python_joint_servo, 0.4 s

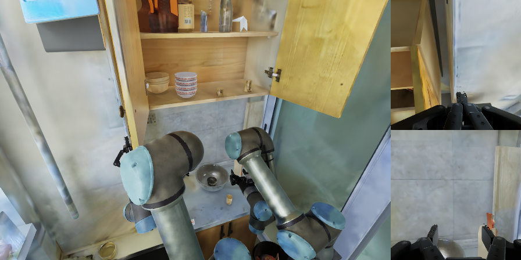R joints 98 -29 145 -292 -109 -178, 445 -97 300, 98 -19 -8, -19 -98 1, 66. L joints 114 -66 127 -292 -103 -15, 376 467 681, 65 7 76, -9 100 -1, 1. Camera -269 436 1055, 82 -31 -49, -35 -94 0
right.servo_j([1.712, -0.508, 2.536, -5.093, -1.895, -3.112])
right.gripper.move(0.066)
left.servo_j([1.998, -1.157, 2.209, -5.097, -1.792, -0.265])
left.gripper.move(0.001)

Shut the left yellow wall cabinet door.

right.servo_j([1.708, -0.447, 2.517, -5.135, -1.880, -3.113])
left.servo_j([2.005, -1.198, 2.189, -5.046, -1.799, -0.261])
left.gripper.move(0.000)
